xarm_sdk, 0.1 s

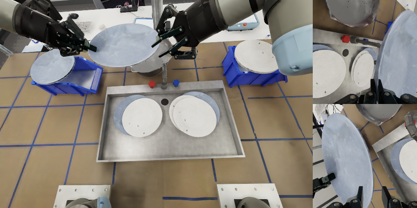R 520 -9 424, 18 72 -67, -44 -55 -71, 31. L 574 218 391, 5 -76 -65, 19 -63 75, 5. Camera 227 -10 687, 41 4 -91, -2 -100 -6
right.set_servo_cartesian([520.2, -9.4, 424.4, -133.3, 12.7, -25.4])
right.set_gripper_position(303)
left.set_servo_cartesian([574.3, 217.9, 391.1, 130.6, 6.9, 9.3])
left.set_gripper_position(47)

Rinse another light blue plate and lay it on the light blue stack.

right.set_servo_cartesian([520.5, -9.4, 424.2, -133.3, 12.7, -25.4])
right.set_gripper_position(298)
left.set_servo_cartesian([596.6, 258.2, 379.1, 130.8, 6.2, 11.5])
left.set_gripper_position(3)
